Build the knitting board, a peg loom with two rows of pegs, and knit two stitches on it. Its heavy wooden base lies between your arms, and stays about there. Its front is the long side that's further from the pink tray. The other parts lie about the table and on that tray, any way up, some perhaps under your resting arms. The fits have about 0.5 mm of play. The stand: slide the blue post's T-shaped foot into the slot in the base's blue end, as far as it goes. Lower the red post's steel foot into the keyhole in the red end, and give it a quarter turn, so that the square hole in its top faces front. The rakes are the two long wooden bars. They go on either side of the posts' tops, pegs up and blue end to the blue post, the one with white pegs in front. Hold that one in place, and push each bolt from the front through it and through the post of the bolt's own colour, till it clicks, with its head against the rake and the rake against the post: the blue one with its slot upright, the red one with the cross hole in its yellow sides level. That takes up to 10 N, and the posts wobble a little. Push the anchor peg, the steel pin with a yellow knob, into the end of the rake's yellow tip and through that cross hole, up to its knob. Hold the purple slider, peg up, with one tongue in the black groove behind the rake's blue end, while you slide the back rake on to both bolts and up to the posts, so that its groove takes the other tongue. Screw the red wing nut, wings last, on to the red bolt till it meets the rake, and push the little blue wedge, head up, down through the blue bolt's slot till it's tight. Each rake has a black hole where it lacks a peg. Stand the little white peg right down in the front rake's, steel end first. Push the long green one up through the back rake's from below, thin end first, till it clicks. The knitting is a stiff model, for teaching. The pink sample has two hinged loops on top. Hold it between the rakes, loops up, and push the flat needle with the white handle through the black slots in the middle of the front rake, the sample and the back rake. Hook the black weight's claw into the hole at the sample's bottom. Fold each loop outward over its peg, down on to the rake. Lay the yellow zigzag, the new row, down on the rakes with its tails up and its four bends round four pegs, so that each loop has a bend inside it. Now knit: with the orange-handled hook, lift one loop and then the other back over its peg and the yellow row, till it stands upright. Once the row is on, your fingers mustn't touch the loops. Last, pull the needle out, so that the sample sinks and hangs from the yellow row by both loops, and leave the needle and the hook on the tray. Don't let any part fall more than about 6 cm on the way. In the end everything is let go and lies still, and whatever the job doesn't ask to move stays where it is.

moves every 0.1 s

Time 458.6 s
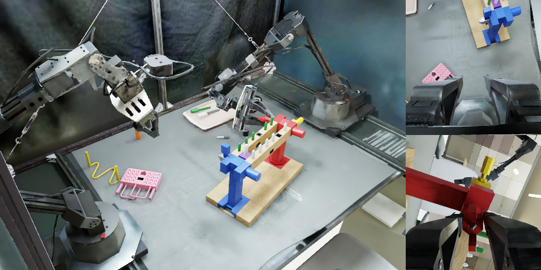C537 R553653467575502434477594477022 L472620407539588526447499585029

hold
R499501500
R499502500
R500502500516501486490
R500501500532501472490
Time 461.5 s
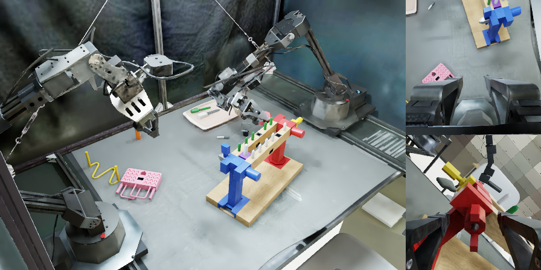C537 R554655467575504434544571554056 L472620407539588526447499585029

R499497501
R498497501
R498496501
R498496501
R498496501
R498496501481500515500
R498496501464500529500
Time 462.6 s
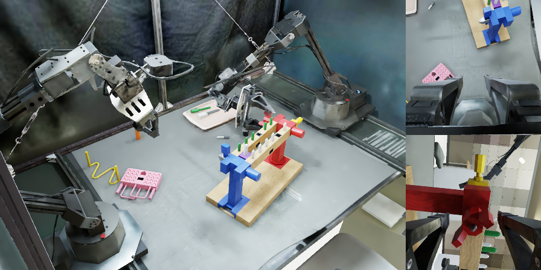C537 R554654466575504434485598488056 L472620407539588526447499585029

R499499502454500537500
R498499502454500537500
R498500502454499537500
R498500502453499537500
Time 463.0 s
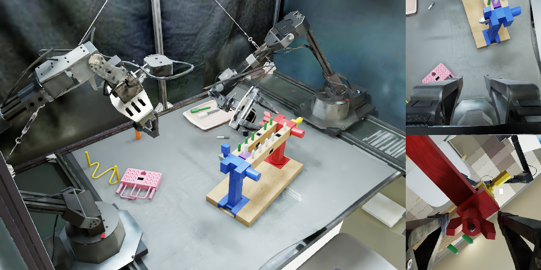C537 R554653467575503434445557440056 L472620407539588526447499585029

R497500501453499538500
R497498500453499538500
R497498500453500538500
R497498500452500538500
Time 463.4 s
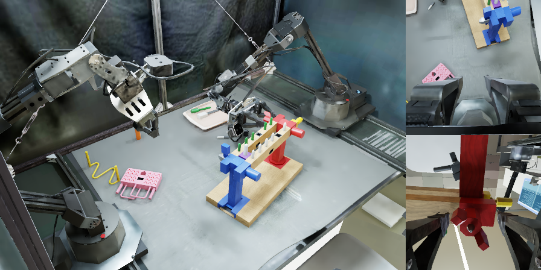C537 R555653468576503435436484425056 L472620407539588526447499585029

R496499500452500539500
R496499500452500539500
R496498500469500524460
R496497499486500510460
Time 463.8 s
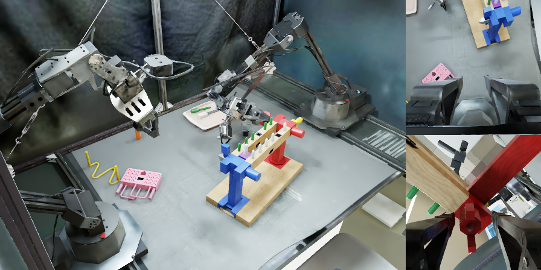C537 R555654468576503435454432443033 L472620407539588526447499585029

R496498499494501503460
R497499501495501502478
R497500502497500501479
R498500502497500501479
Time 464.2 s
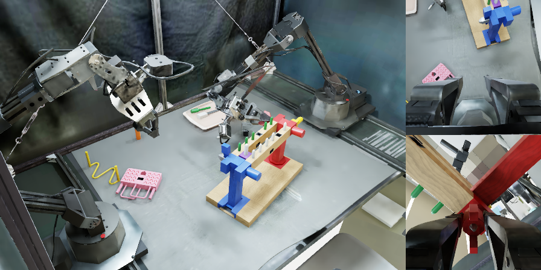C537 R555653467576502435455430445022 L472620407539588526447499585029

R498500502497500501479
R497500502
R497500502
R498500502
R497500502
R497500502
R498500502
R498500502
R498500502
R498500502
R498500502
R498500501
R498500501
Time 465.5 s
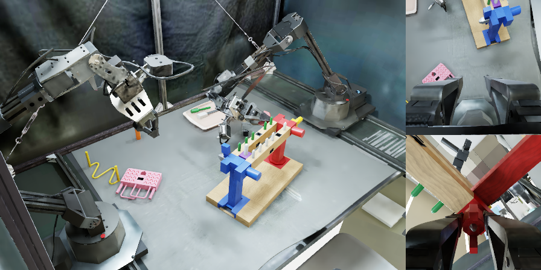C537 R555653467576502435455429446022 L472620407539588526447499585029

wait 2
R500500500
R501500498
R502500499517501485490
R501500499534501470490
R501500500543501462490
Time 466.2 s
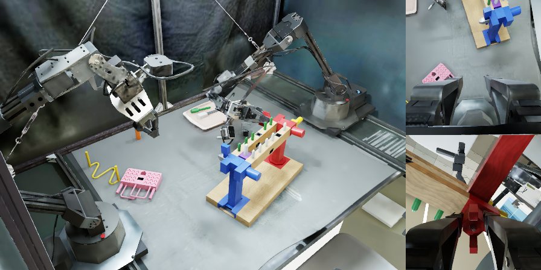C537 R554653467576502435441458431022 L472620407539588526447499585029

R501500500544502461490
R501500500545502461490
R501500500545502461490
R501499501545502461490
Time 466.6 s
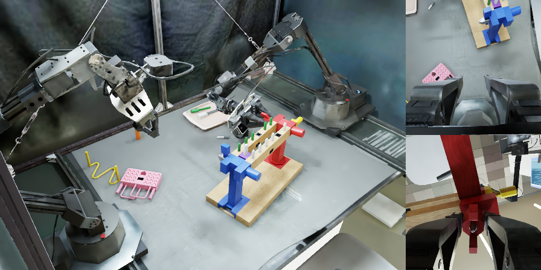C537 R554653466576500435438533429022 L472620407539588526447499585029

R501499501545502461490
R501499501529501475490
R501499502512501490490
R500499502504501498490
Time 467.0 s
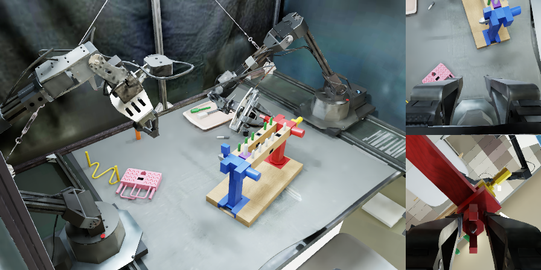C537 R554653466576500434451567444022 L472620407539588526447499585029

R500499502503501499490
hold
hold
hold
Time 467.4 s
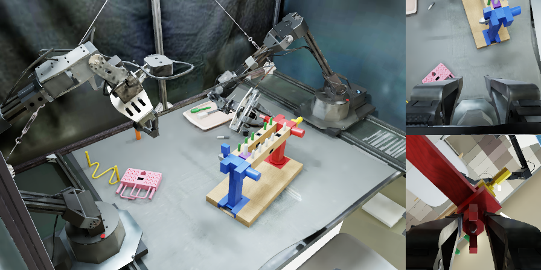C537 R554653466576500434452568444022 L472620407539588526447499585029

R500499502
hold
hold
R501499500
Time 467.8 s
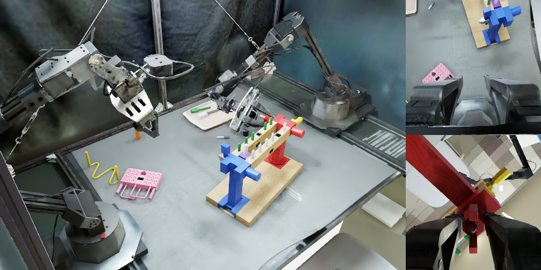C537 R554653466575501434452569446022 L472620407539588526447499585029

R502499499
R501499499517501485490
R501499499534501470490
R501500499543501462490
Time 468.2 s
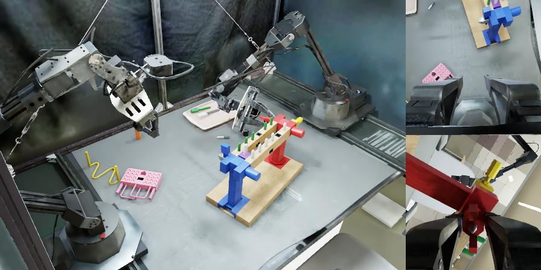C537 R554653466574501433471591470022 L472620407539588526447499585029

R501499500544501461490
R500499500544501461490
R500500500545500461490
R500500499545500461490
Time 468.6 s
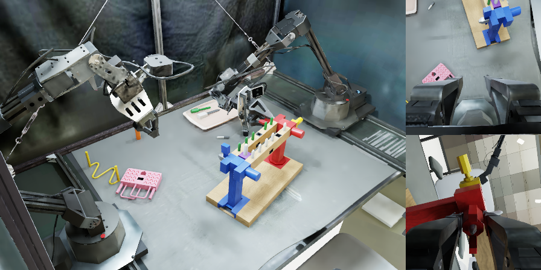C537 R554654466574502433522594527022 L472620407539588526447499585029

R500500500545501461490
R500500500528500476490
R501500500511499490490
R501500499503499497490
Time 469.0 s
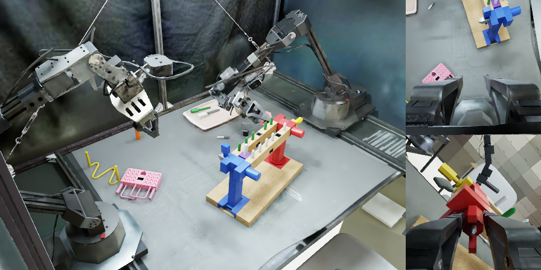C537 R554654466574503433545572552022 L472620407539588526447499585029

hold
hold
hold
R500500500
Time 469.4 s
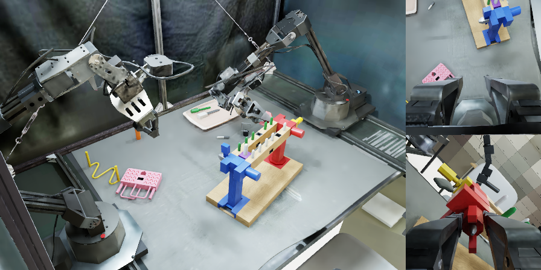C537 R554654466574503433546571553022 L472620407539588526447499585029

R500500500500500500490
R499500500499500501536
R500500500499500501536
R500500500499500500528
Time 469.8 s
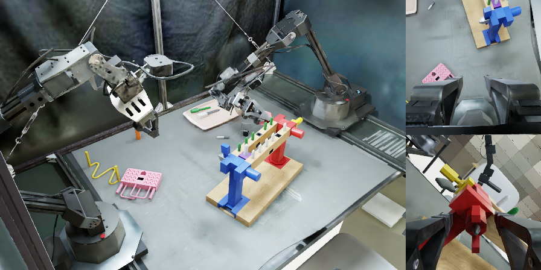C537 R555654466574504433545571554052 L472620407539588526447499585029

R499499499499501500508
R499498499
R499498499
R499498498
R499498498
R499498499
R499498499481500515500
R499498499465500530500
